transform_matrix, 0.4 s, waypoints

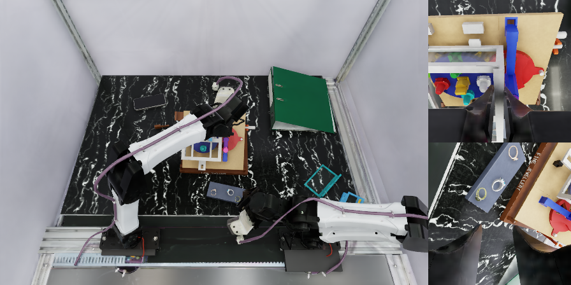R 116 -94 104, 38 56 -73, 59 46 66, 40. L 337 -6 199, 68 -4 -73, -6 -100 0, 11. Camera -178 10 968, 51 1 -86, 0 -100 -1
right matrix: -0.713 0.592 0.376 0.116 0.683 0.464 0.565 -0.094 0.160 0.659 -0.735 0.104; gripper: 0.040
left matrix: 0.730 -0.060 0.680 0.337 -0.043 -0.998 -0.041 -0.006 0.682 0.001 -0.732 0.199; gripper: 0.011

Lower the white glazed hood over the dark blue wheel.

right matrix: -0.713 0.592 0.376 0.116 0.683 0.464 0.564 -0.094 0.160 0.659 -0.735 0.104
left matrix: 0.732 -0.046 0.680 0.345 -0.036 -0.999 -0.029 -0.007 0.681 -0.004 -0.733 0.188; gripper: 0.000
